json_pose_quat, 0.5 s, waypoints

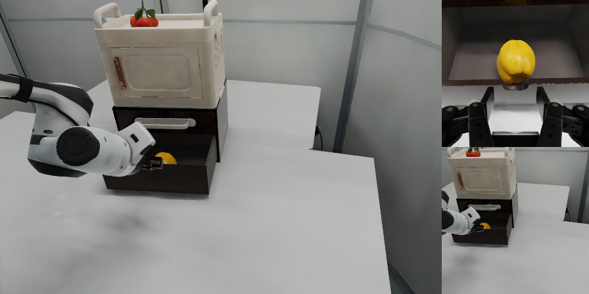R 679 -55 138, 70 23 -68, 30 -95 -2, 54. Camera 144 -566 662, 74 38 -56, 43 -90 -5
{"arm": {"position": [0.679, -0.055, 0.138], "rotation": [0.069, -0.907, -0.134, -0.394], "gripper": 0.054}}

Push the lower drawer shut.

{"arm": {"position": [0.670, -0.057, 0.075], "rotation": [0.067, -0.895, -0.138, -0.418], "gripper": 0.050}}
